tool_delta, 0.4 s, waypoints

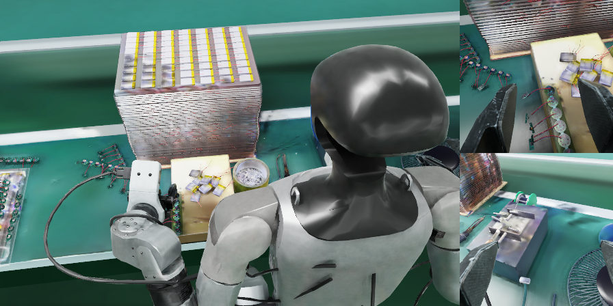R 420 542 435, -46 29 84, 88 4 47, 82. L -139 579 368, 7 51 86, 100 0 -8, 48. Camera 723, 0 79 62, 100 0 0

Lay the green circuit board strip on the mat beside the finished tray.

L451518522516453485475
